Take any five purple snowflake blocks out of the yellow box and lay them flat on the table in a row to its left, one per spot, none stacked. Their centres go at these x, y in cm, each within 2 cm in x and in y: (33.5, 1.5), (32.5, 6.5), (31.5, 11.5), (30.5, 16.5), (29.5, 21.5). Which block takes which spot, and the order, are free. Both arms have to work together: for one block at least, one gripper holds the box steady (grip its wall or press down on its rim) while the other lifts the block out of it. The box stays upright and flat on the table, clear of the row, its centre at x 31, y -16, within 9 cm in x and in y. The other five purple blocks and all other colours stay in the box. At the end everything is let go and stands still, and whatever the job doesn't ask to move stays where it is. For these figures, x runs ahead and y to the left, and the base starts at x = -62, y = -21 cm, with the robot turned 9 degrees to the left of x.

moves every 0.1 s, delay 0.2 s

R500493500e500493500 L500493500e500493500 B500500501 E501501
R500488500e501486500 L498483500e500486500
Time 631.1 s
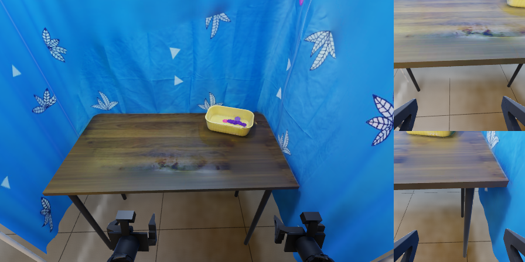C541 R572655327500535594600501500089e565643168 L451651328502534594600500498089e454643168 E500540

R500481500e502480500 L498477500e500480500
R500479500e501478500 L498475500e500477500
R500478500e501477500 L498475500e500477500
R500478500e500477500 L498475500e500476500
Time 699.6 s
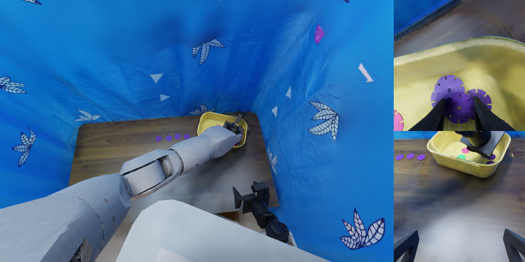C567 R550703277474557578597511524088e557631134 L552740355521586546588503453030e466641270 E520566

L497500500
L498496500500499501506
L499492499
L499482499
L501472500
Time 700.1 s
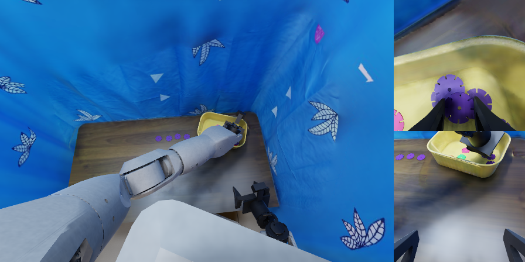C567 R550703277474557578597511524088e557631134 L551739355520587546588505453030e465641270 E520566

L499464500
L496460500
L497464499
L499471499
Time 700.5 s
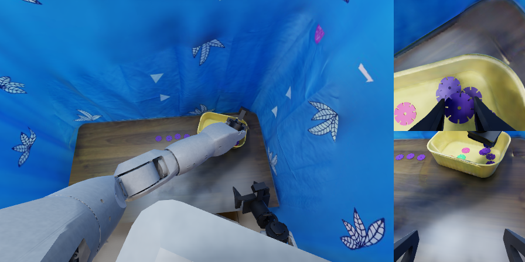C567 R550703277474557578597511524088e557631134 L552726355520586546588505453030e461642269 E520566

L499485498
L498496498
L497500498
L497500498
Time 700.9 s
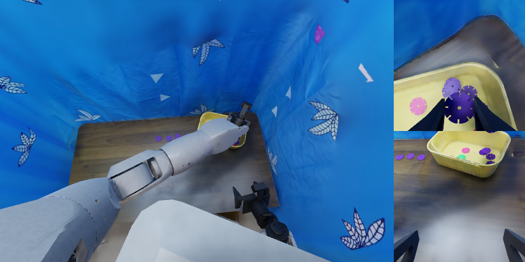C567 R550703277474557578597511524088e557631134 L553718356521586547588504452030e457642268 E520566

L498500499
L498500499
hold
hold
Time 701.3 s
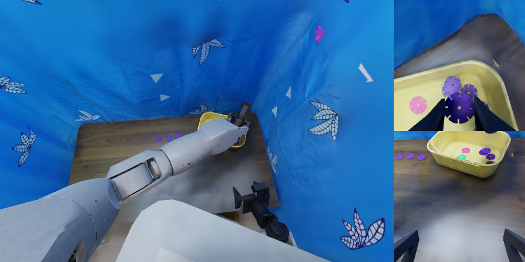C567 R550703277474557578597511524088e557631134 L552719355521586546588504453030e456642268 E520566

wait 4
L492499499
L484499499
L462500496500503500500
L445501494500506500500
L428502493500509501500
L420504492500512502500
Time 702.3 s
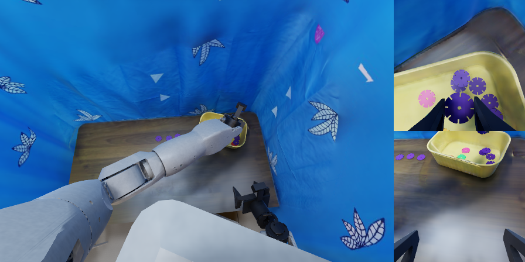C567 R550703277474557578597511524088e557631134 L543718354524586545586502449030e446641267 E520566

L416502491500516501500e413469508
L413501489500519501500e409460510
L406500489501522501500e407451511
L401501489501523501500e409446510
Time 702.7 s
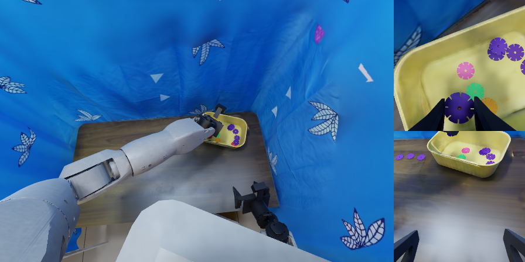C567 R550703277474557578597511524088e557631134 L520720352529587541580502439030e423636268 E520566

L412502491501520502500e425452508
L406505489500521502500e427448506
L427503490500517502500e446459504
L422505490500518502500e448457503
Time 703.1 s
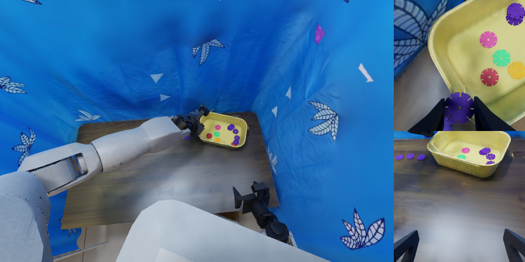C567 R550703277474557578597511524088e557631134 L500721350536586536568503426030e404625271 E520566

L418508491500518502500e453457501
L414510492500517502500e459460500
L414512493501514502500
L418513493501512502500
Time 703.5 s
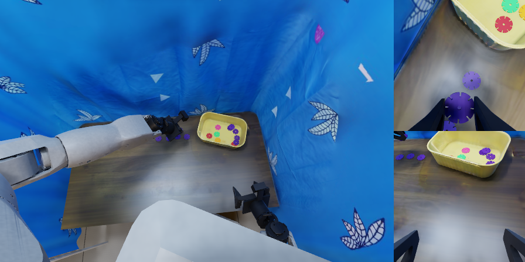C567 R550703277474557578597511524088e557631134 L475723347545585526548502412030e388612272 E520566

L429518492500508502500
L437523492500504501500
L460525492
L478526492
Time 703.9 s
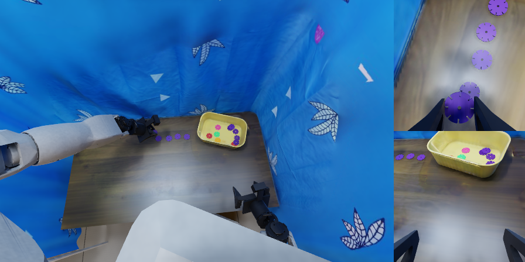C567 R550703277474557578597511524088e557631134 L445729346546586523538505408030e380605271 E520566

L496521495
L508516496
L508510496
L506505499
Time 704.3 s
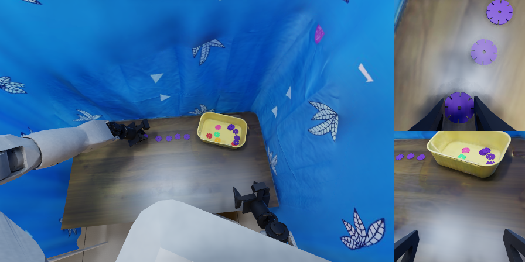C567 R550703277474557578597511524088e557631134 L438739343545586522538504408030e382607269 E520566

L502502501500500500517
L501500501500500501517
L502499501500501500512
L502499500
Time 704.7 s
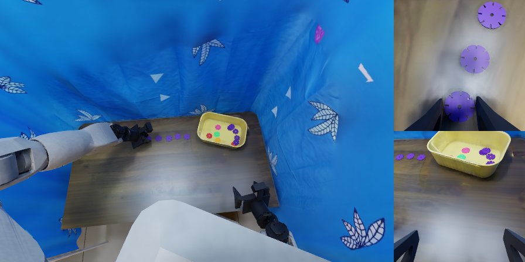C567 R550703277474557578597511524088e557631134 L440741343546586522538503408045e384609269 E520566

L502499501
hold
hold
hold
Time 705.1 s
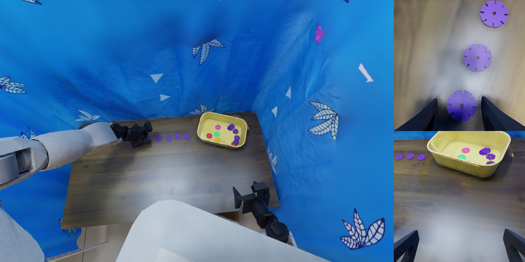C567 R550703277474557578597511524088e557631134 L439741343546586522538504407046e383609269 E520566

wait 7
L500492500
L500486499
L497470496500499500540
L491457493500500501540
L482452486500500501531
L481466490500500501511
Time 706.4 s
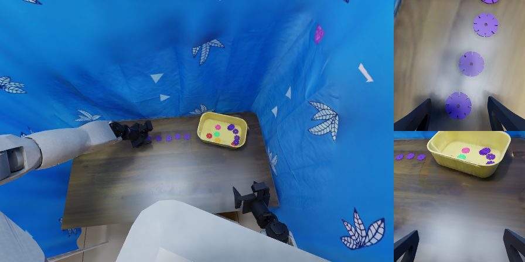C567 R550703277474557578597511524088e557631134 L441732341547586521536503407079e379603269 E520566

L480468485
L487476487
L489471478
L481466479
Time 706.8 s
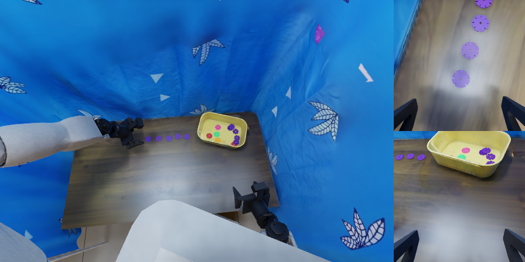C567 R550703277474557578597511524088e557631134 L434719337546586521536504407089e369588268 E520566

L479472482
L483480488
L493490495
L501495496
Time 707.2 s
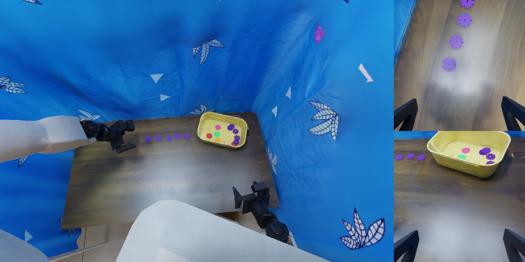C567 R550703277474557578597511524088e557631134 L426709332545587521536504407089e363576268 E520566

L503499497
L502499497
L502499498
L502499498
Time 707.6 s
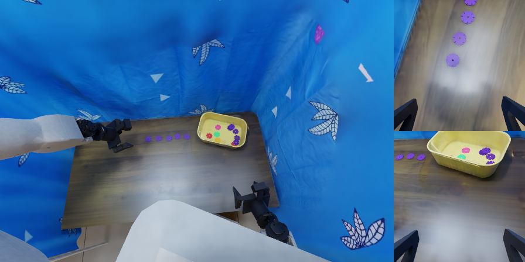C567 R550703277474557578597511524088e557631134 L426708332545587521536504407089e362574268 E520566

hold
hold
hold
hold
